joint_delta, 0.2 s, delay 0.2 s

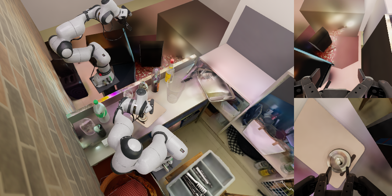R joints 10 -56 85 -157 71 120 75, 39 -117 92, 1 0 -100, -64 -77 0, 38. L joints 4 -65 6 -159 4 123 6, 349 531 417, 50 3 -87, 1 -100 -2, 90. Camera -283 -635 1368, 30 42 -86, 81 -58 0

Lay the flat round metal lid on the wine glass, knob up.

R459503551509539516476501
